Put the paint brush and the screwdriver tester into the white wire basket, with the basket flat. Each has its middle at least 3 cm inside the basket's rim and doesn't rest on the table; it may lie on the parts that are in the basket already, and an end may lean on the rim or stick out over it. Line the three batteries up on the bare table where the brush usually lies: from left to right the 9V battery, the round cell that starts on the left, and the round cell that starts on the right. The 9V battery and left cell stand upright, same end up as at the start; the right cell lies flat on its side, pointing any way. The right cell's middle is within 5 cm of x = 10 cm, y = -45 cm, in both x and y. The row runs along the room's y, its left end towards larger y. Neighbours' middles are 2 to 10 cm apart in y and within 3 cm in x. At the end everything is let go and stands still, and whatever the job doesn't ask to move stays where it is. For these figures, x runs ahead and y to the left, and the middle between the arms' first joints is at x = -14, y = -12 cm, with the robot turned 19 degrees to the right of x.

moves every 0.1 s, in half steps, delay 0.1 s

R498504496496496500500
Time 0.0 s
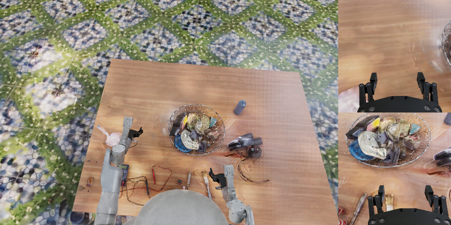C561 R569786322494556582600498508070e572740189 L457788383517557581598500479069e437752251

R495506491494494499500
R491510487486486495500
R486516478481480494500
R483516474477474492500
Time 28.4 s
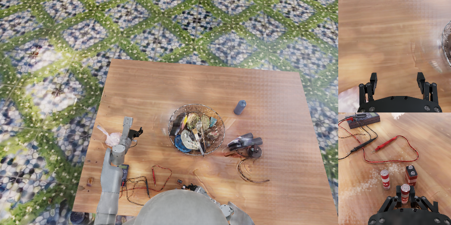C561 R525824306425538555559501581013e605738228 L457788383517557581598500479069e437752251

R502458500
R502442498
R508436499
R514438499
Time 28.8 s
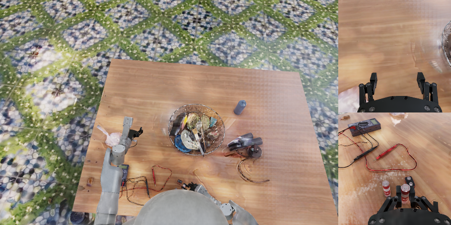C561 R525814307425538555559501581013e610733227 L457788383517557581598500479069e437752251

R518456502
R518476502
R510492499
R504498496
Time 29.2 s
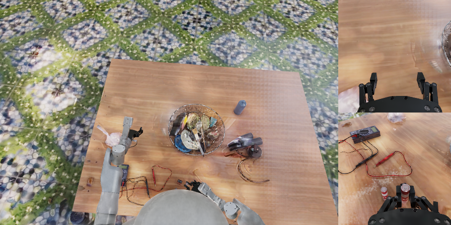C561 R527808307425538555559500581013e614729226 L457788383517557581598500479069e437752251

hold
hold
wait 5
R506502503498498496490
R512504503495496491490
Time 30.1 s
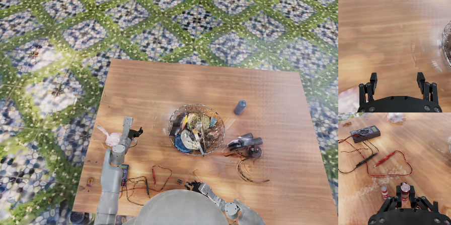C561 R528808306425539554559501581013e615728226 L457788383517557581598500479069e437752251

R525506509492494481490
R535508512489494471490
R543510517486490462490
R546510517482488458490
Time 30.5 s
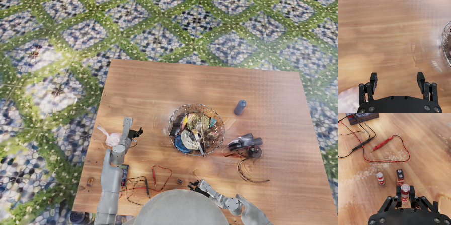C561 R535812307433559545554498584013e618724229 L457788383517557581598500479069e437752251

R550508521481488456490
R550508519481488456490
R548506523482488456490
R546508523482488456490
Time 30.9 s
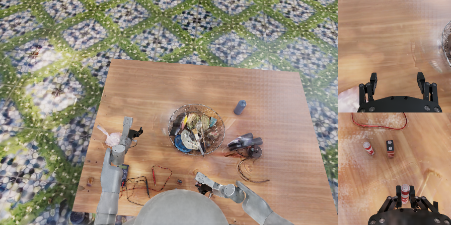C561 R547816308455585527546495589013e620721237 L457788383517557581598500479069e437752251

R542506524482488458490
R544508525481488456490
R546510525481488456490
R541510526482488458490
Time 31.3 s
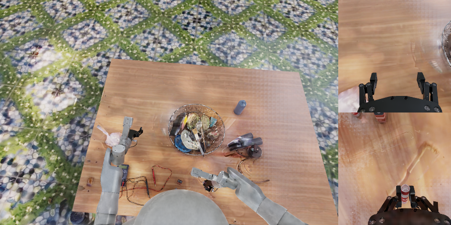C561 R558819310485598509536497593013e616721251 L457788383517557581598500479069e437752251

R540514524484490460490
R534518522486490464490
R522528518489492473490
R512538515492494481490
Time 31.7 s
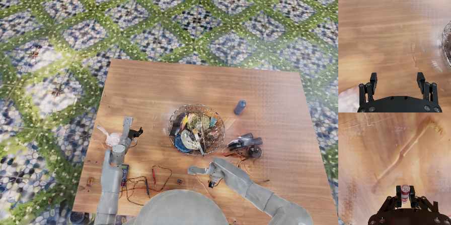C561 R566824313510599497530500595013e608722264 L457788383517557581598500479069e437752251

R505536509495496487490
R499530506497496492490
R498520504
R496512504e490514495
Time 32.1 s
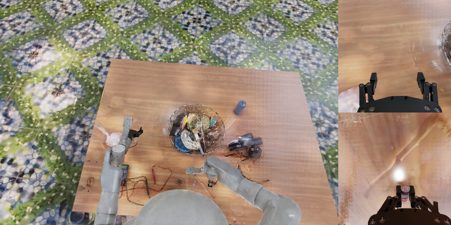C561 R567830314517598494528501596013e602724269 L457788383517557581598500479069e437752251

R500506502502500500518e497510494
R494506497500500502518
R498502498500498500515
hold
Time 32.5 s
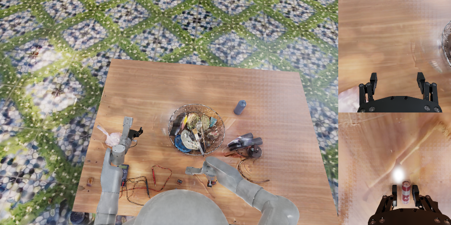C561 R567831314517598495528500596029e601725269 L457788383517557581598500479069e437752251

hold
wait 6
R500486502500502502500
R500472502
R490452499505508509500
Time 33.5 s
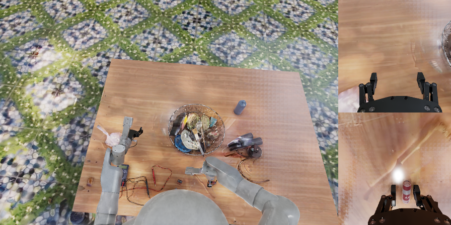C561 R566829314516599495528500596030e603724267 L457788383517557581598500479069e437752251

R476436496509514513500
R453448485512522523500
R428464476515526534500
R415476463516532536505
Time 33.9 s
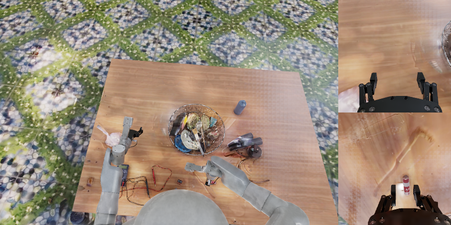C561 R556817313499600504541497591030e608726258 L457788383517557581598500479069e437752251

R410478460516534538505
R401486451516536538500
R394492455518538536500
R391500448517536532500
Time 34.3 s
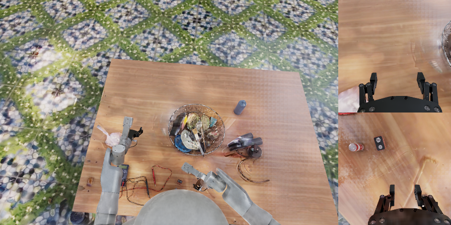C561 R537812309478595524565495576035e603737236 L457788383517557581598500479069e437752251

R399504451515536528500
R412506457512530523500
R429506464510526519500
R452506477507518513500
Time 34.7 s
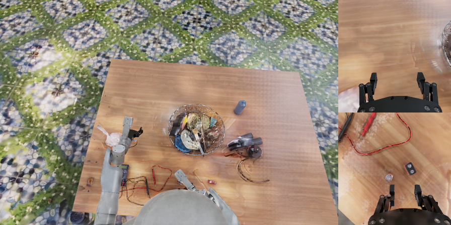C561 R520813303471586542580498560035e589745216 L457788383517557581598500479069e437752251

R468506481501510508500
R487504491
R497502494
hold
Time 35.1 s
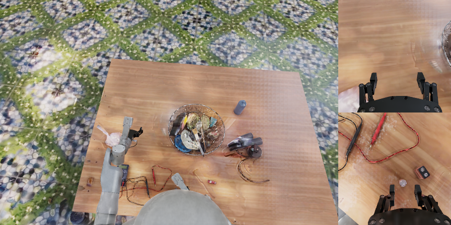C561 R516813301470585543583500556035e583746210 L457788383517557581598500479069e437752251

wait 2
R498514502
R495524506
R493538509
R491544513
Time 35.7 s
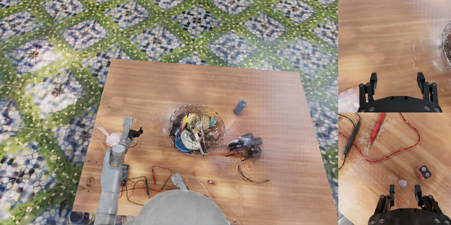C561 R516818302470585544583501556035e582747211 L457788383517557581598500479069e437752251

R493540511
R493532511
R493522509
R495514506
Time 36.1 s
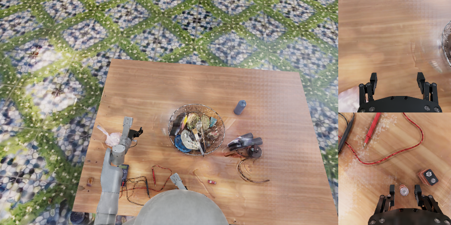C561 R515825303470585543583501556035e580748214 L457788383517557581598500479069e437752251

R496506504500500500465
R498502502500500500465
R498500502502500500478
R500500502500500500487
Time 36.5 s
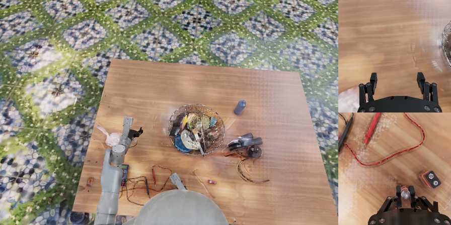C561 R514825304470585544583500556013e580748214 L457788383517557581598500479069e437752251

R500502498500500500487
R500502498500500500487
R500490500
R500478498
R504458500
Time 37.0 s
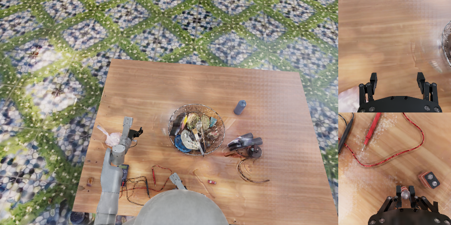C561 R514823304470585544583500556013e580748214 L457788383517557581598500479069e437752251

R512444501
R518454504
R520472504
R512490499
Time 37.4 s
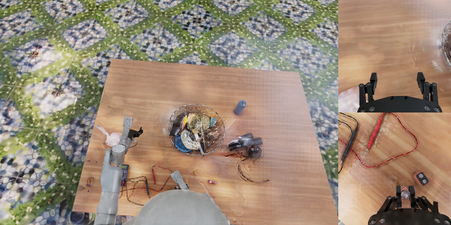C561 R516815304470585544583500556013e582747213 L457788383517557581598500479069e437752251

R504498498
R502500498
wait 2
R514500501
R526502503
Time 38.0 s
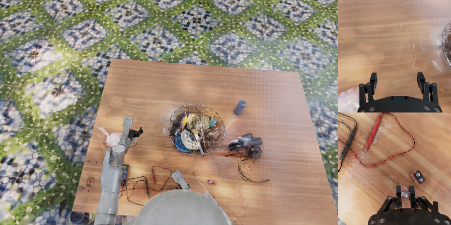C561 R518814304470585544583501556013e585746213 L457788383517557581598500479069e437752251

R555502508
R577502512
R605504519
R619504520
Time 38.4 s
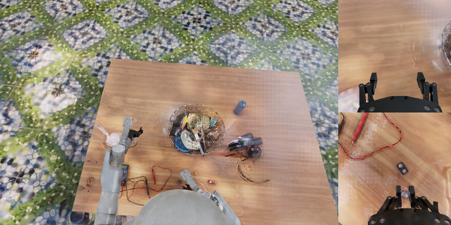C561 R531815306469585543583502556013e593743212 L457788383517557581598500479069e437752251

R615508518
R603514515
R567530509
R542544506
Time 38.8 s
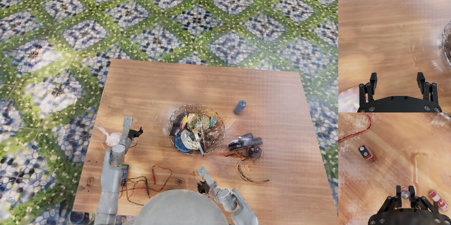C561 R551818309470585544583501556013e602737213 L457788383517557581598500479069e437752251

R514540501
R504532502
R496522504
R498514504
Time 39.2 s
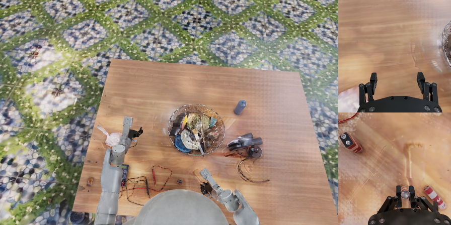C561 R553825309471585543583500555013e602737214 L457788383517557581598500479069e437752251

R498504504500500500519
R498502504500500500519
R498500502500498500515
R498500504
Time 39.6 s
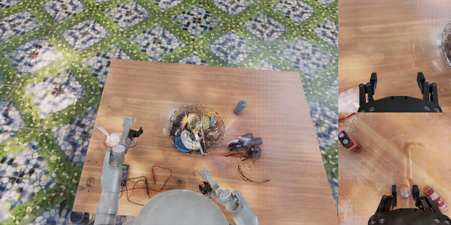C561 R553826309470585543583501556030e602738214 L457788383517557581598500479069e437752251

R500498504
R500498504
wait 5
R502490498
R502478496
